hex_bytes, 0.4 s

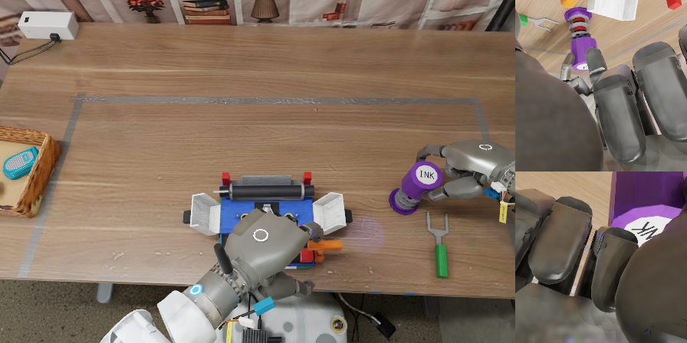R 336 670 305, -15 99 2, -5 2 -100, 57, tips -70 -131 232, -67 -203 233, -30 -138 134, -6 -138 134, 8 -149 123. L 73 580 126, 35 93 6, 20 -14 97, 58, tips -72 131 223, -72 202 224, -35 150 122, -17 156 123, 5 158 114. Camera 778, -1 90 44, 100 1 0

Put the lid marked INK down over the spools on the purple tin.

80883B81C8008008008C88008008008008008008008008008008008008008008008008008008008008005B6800800800800800800800800800800800800800800800
